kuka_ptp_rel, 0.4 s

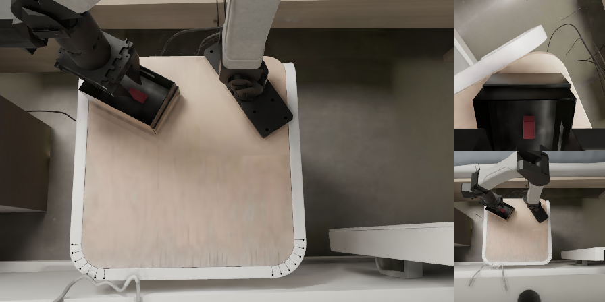R joints -33 86 53 -58 0 28, 178 -90 52, -1 0 -100, -87 -49 1, 26. Camera 184 200 671, -12 -17 -98, -83 55 1

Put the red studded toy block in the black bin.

PTP_REL {A1 0.17, A2 -1.22, A3 9.76, A4 -10.62, A5 0.36, A6 -0.22}
GRIP(39.8)
